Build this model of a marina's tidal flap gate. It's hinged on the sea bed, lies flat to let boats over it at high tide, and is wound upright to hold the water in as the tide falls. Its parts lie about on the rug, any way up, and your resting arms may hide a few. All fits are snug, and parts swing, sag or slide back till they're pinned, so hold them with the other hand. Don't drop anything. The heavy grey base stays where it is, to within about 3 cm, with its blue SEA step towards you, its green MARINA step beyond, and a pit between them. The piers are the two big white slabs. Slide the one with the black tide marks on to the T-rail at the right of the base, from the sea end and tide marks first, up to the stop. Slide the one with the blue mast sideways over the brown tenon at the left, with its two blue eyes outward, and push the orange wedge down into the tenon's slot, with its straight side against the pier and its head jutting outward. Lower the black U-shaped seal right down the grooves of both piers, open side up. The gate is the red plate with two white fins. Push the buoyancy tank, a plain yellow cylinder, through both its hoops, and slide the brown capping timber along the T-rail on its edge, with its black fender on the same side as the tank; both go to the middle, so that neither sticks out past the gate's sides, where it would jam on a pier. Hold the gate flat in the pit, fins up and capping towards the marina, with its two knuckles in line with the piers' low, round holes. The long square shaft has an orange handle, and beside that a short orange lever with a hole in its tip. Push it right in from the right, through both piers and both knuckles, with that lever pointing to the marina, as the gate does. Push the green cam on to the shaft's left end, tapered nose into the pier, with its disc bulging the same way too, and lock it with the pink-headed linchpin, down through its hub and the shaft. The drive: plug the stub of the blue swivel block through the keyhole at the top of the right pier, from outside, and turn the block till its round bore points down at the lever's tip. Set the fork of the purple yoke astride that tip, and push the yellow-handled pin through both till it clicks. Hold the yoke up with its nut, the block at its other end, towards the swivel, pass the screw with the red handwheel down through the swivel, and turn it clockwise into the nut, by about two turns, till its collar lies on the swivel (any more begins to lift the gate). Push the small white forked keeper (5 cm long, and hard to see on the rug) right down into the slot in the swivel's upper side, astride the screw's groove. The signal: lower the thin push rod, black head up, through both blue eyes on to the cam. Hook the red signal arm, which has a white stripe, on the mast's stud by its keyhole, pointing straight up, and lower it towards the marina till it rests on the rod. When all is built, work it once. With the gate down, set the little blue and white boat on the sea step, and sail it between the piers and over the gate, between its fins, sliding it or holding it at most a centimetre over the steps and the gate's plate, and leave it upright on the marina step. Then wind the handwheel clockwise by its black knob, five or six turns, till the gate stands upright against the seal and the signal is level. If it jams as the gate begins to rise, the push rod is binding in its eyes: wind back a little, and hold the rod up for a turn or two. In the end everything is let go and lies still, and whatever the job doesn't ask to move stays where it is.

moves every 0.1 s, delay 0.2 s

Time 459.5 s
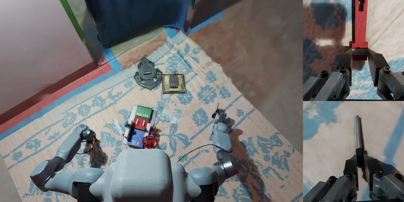C570 R635886370522573565595500468011e596773255 L389882311500600501527499596021e369751242

R500501499 L536465499507501496490e490484479
R500502498 L545465498509501494490e492485477
R499502499 L547464498510501494490
R500501499 L546463497510501494490
R500501498 L548463497509501493490
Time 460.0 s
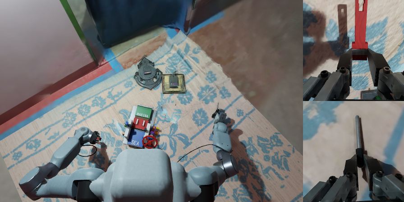C570 R635886370522573565595500468011e596773255 L405867311506599513526486595021e364743234

R499502498 L545465496508501494490e497492483
R499502498 L543467498509501495490e500496482
R499501499 L533475498507501496490
R499501499 L522482498504501497490
R499502498 L509491500
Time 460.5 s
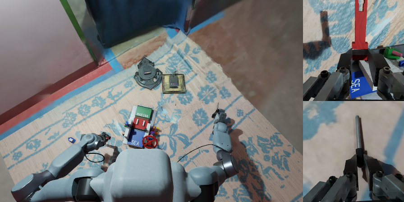C570 R635886370522573565595500468011e596773255 L426851310516595527525469592021e362738228

R500502498 L503496500e501502495
R499501499
R499501499
R499502498
R499502498
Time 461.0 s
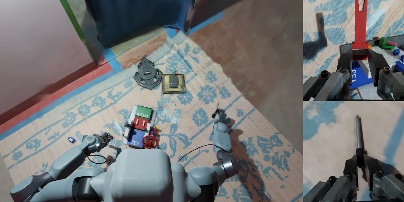C570 R635886370522573565595500468011e596773254 L428849310517594529525468591021e362737226

R499501499
R499501499
R500502498
R499502498
R499501499
R499494499
R499487498
R500469500
R501454505
R499446509503499500490
R496447508503499500490
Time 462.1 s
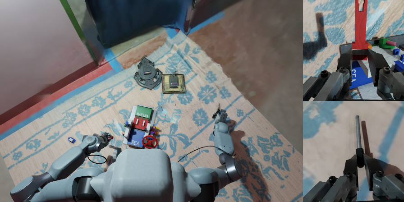C570 R635877367523574563594499467011e601770248 L428848310517594529525467591021e362737226

R497460506
R497471506
R498484504
R500492503
R501496503
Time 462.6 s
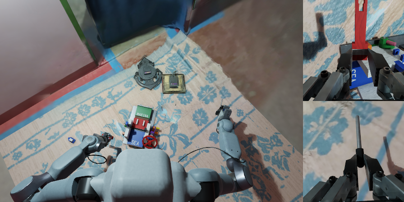C570 R634861369522573564595499468011e608765240 L428848310517594529525467591021e362737226

R502496502
R502496502
R502496503
R502496503
R502496503
R502496503
R502496503
R502496503
R501497503
R501497502
R501498501
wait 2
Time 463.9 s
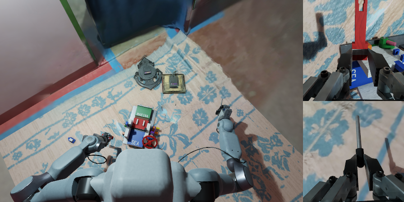C570 R634860369522573565595500468011e608765240 L428848310517594529525468591021e362737226

R499499502e500500501
R498497505500498498490e500500502
R496495509501497496490e499501504
R492494513501495495490e499501506
R488492517501494493490e498502509
R485489523502493491490e497502511
R482485527503491489490e497502513
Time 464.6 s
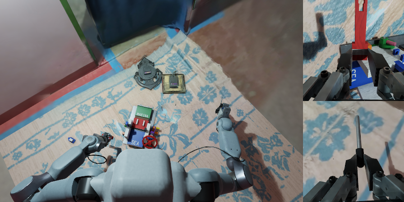C570 R633857374525570567596492473011e608765242 L428848310517594529525468591021e362737226

R480481531503490488490e497502515
R477476535504490487490e496501517
R472471540506488485490e496501519
R467467543507487483490e496501520
R463461545507486482490e495500522
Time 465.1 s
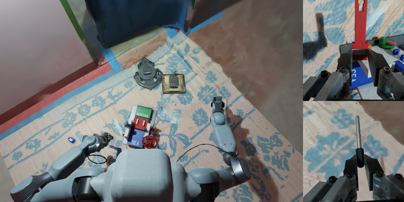C570 R624846391527558577595469489011e606765250 L428848310517594529525468591021e362737226

R457454547509485481490e495499523
R452447548511485481490e495498524
R444444547512484480490e494497525
R437437546514483479490e494496527
R430433542515482478490e494494527
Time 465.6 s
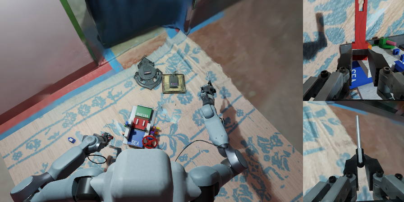C570 R599817416520530593575434504011e603764262 L428848310517594529525468591021e362737226

R422429537517481477490e494492528
R414426531518480477490e494491529
R408426522519480477490e493489529
R403425513521480477490e493488529
R397429502522479477490e493486529
